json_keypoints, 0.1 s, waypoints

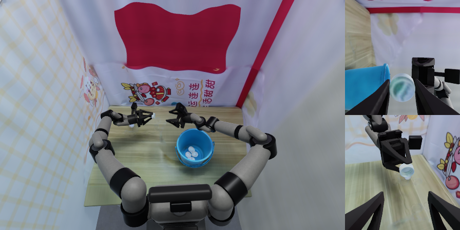R 468 16 282, 32 90 -30, 94 -33 4, 55. L 509 121 239, 19 -98 0, 2 1 100, 31. Camera -106 23 1179, 54 -2 -84, -5 -100 -1
{"right": {"points": [429.0, -91.8, 319.0, 432.0, 28.0, 281.1, 503.1, 3.5, 283.9]}, "left": {"points": [485.9, 238.9, 238.8, 509.3, 121.2, 264.6, 508.3, 120.9, 213.5]}}

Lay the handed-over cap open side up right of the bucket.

{"right": {"points": [448.6, -77.9, 312.9, 443.7, 42.6, 276.9, 517.0, 22.1, 278.5]}, "left": {"points": [481.8, 228.9, 236.2, 505.1, 113.8, 268.5, 503.6, 109.4, 227.5]}}
